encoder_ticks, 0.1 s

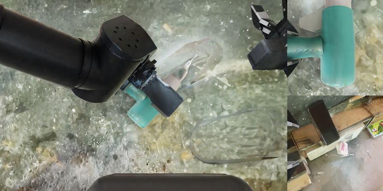R joints 6 -50 16 -132 15 29 10, 496 -205 173, 90 35 -25, 39 -43 81, 58. L joints -107 19 -131 -121 30 47 -45, 360 94 40, 4 16 -99, -74 67 7, 41. Camera 151 -1 857, 21 6 -98, 2 -100 -6
2120,1483,2233,545,2218,2383,2164,58,835,2259,554,677,2384,2587,1533,41

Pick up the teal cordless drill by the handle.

2160,1394,2246,508,2297,2346,2153,58,817,2227,528,685,2252,2507,1483,0
